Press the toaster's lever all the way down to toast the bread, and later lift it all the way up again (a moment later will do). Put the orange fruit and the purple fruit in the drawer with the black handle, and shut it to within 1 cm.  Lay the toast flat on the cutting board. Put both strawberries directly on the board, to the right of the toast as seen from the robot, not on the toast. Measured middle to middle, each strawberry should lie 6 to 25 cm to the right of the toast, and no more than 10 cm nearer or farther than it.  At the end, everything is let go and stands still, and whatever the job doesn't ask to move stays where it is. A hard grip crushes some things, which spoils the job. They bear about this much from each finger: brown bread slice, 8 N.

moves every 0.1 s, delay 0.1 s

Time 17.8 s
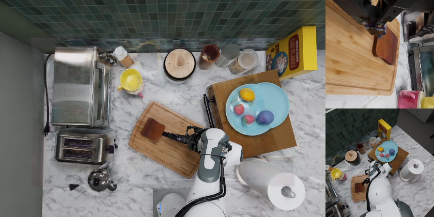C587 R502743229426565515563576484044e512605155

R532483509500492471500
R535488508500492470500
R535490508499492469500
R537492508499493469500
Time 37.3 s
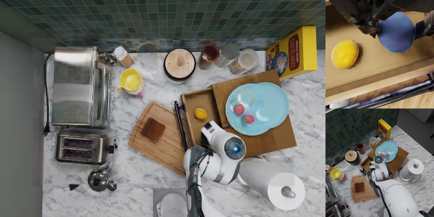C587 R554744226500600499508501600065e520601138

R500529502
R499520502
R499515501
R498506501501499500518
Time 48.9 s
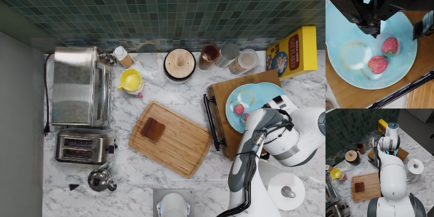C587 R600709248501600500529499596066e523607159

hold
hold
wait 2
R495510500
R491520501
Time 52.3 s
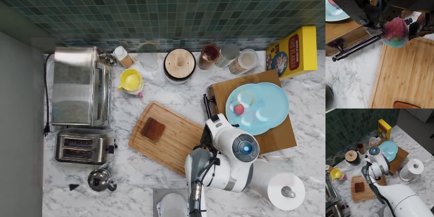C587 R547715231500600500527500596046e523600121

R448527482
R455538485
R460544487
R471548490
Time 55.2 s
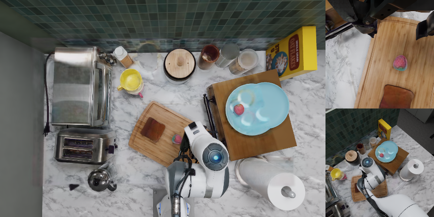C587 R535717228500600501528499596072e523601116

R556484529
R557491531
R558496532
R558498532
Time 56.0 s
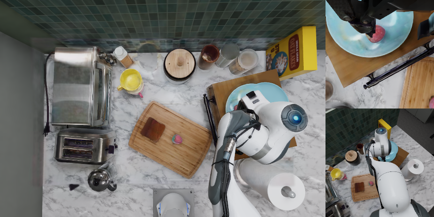C587 R584710254501600500528500596076e520605155

R526498515
R519499511
R507499504
R502499501
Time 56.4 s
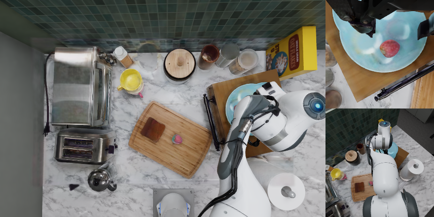C587 R592709259501600500528500596076e520610165

hold
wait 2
R495510500
R490521502
R489532503
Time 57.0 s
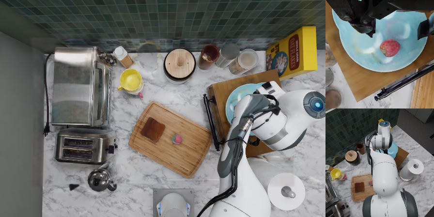C587 R591711259500600499528501596076e520610166

R493534503
R497529501
R500524501
R501517501
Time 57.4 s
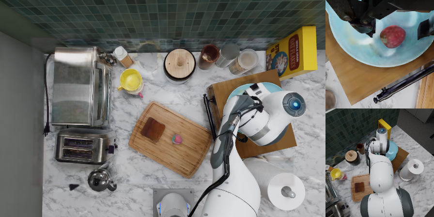C587 R588724260500600499528501596076e519612169

R501513501
R500506501501500500460
R500502500501500500460
R501500500500500500460
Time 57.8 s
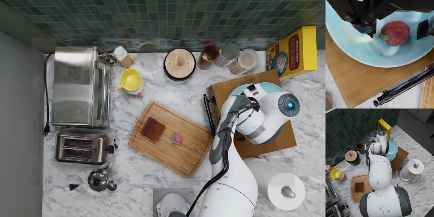C587 R588729260500600500528500596069e519613170

R500500500500500500460
R500500500500500500460
R500500500500500500460
R500500500500500500460
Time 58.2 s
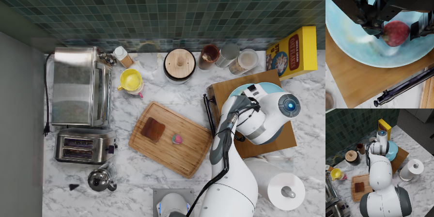C587 R588728260500600500528500596052e520613170

R500487499500500500460
R500473499
R498459498
R497457497
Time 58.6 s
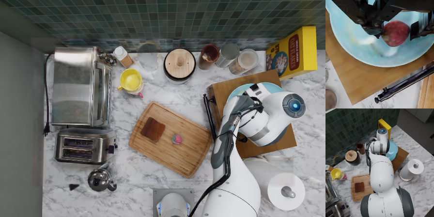C587 R588721260500600501528499596052e520611167

R487470495
R478480493
R460496488
R450505485
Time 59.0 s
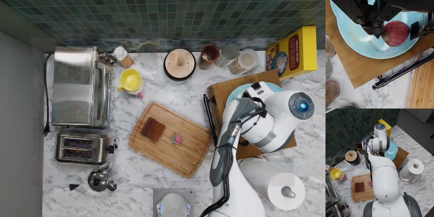C587 R580710258500600500528500596052e519607159

R442512483
R441512484
R440512483
R440513483
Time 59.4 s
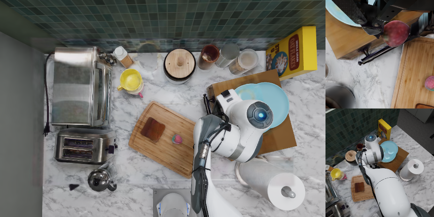C587 R556714252500600500528500596052e518602145

R444521484
R446527485
R453538488
R457544489
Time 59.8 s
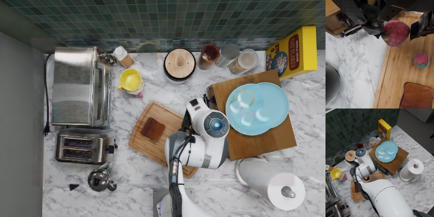C587 R531723245500600500528500596052e517600138

R469549492
R475549495
R484544498
R487539499
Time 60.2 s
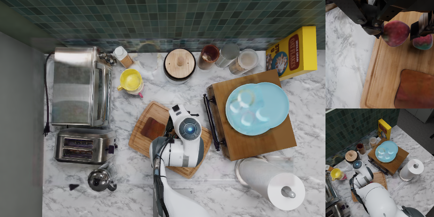C587 R518745241501600500528500596052e512602146

R493532500
R496528500
R499520501
R499514501
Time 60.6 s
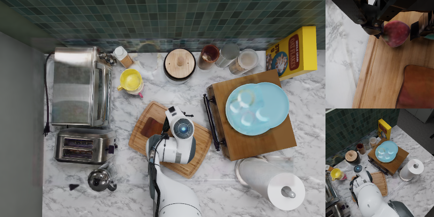C587 R516756241501600500528500596052e508604154

R500506501500500501520
R500502501500500500520
R501500501500500500520
R500500500500500500515
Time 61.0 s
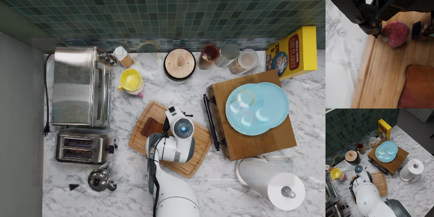C587 R515759241500600500528500596061e506605156

R500500500500500500506
hold
hold
R500486500
R500472500
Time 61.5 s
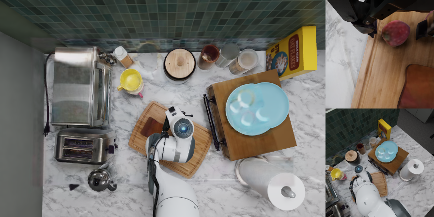C587 R515758241500600500528500596072e508604153

R501450499
R502441498
R501445498
R501455498
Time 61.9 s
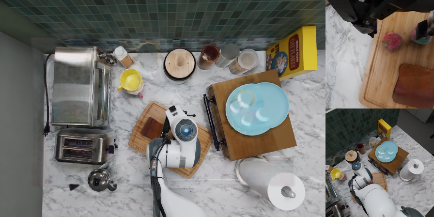C587 R515738241499600501528500596072e514601142

R501472499
R501480499
R501491499
R501497499
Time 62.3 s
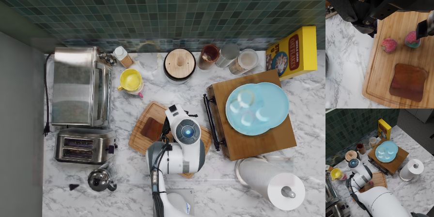C587 R515726241500600500528500596072e517600134

hold
hold
hold
hold
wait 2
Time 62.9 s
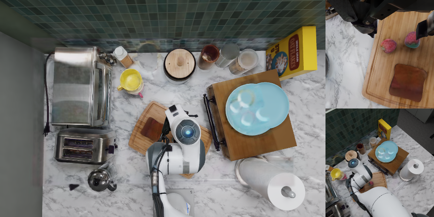C587 R515726241500600500528500596072e518600133

hold
hold
hold
hold
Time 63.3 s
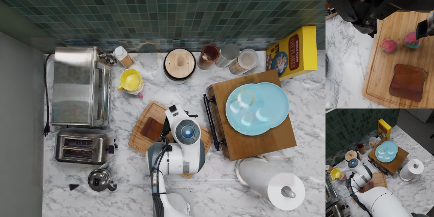C587 R516726241500600500528500596072e517600133

hold
hold
hold
hold
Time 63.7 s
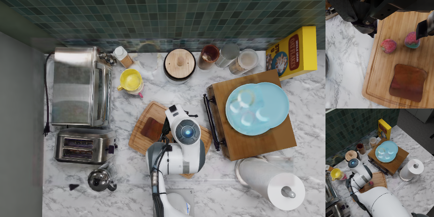C587 R516726241500600500528500596072e517600133

hold
hold
hold
hold
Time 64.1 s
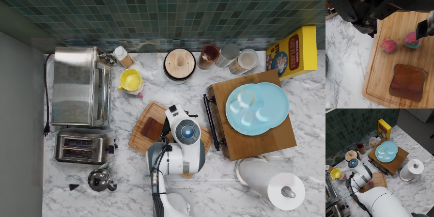C587 R516726241500600500528500596072e517600133

done
